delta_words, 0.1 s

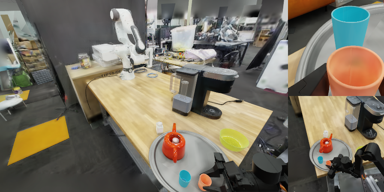R 204 489 206, -93 34 14, 15 0 99, 32. Camera 528, -2 50 87, 100 4 0

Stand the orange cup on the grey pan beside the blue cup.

R right 0 tipaway 0 close 8
